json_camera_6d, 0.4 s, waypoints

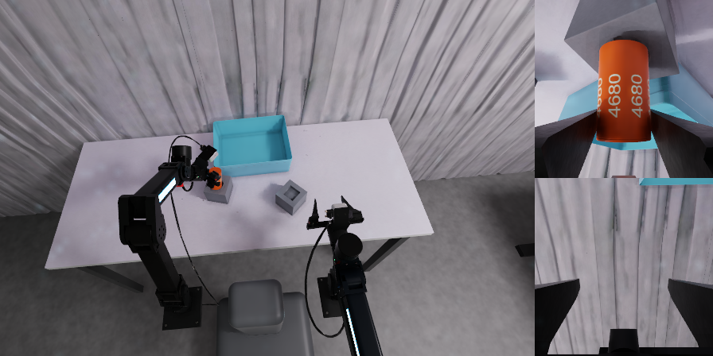R 195 73 903, -12 -84 53, -99 11 -6, 84. L -204 -12 1097, 45 2 89, -79 -47 40, 46. Camera 1072, -2 -52 -86
{"right": {"position": [0.195, 0.073, 0.903], "rotation": [0.008, 0.536, 0.844, -0.993, 0.105, -0.058], "gripper": 0.084}, "left": {"position": [-0.204, -0.012, 1.097], "rotation": [-0.425, 0.884, 0.197, -0.787, -0.468, 0.402], "gripper": 0.046}}

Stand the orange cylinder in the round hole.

{"right": {"position": [0.195, 0.073, 0.903], "rotation": [0.008, 0.536, 0.844, -0.993, 0.105, -0.058], "gripper": 0.084}, "left": {"position": [-0.201, -0.016, 1.106], "rotation": [-0.425, 0.883, 0.201, -0.786, -0.470, 0.401], "gripper": 0.030}}
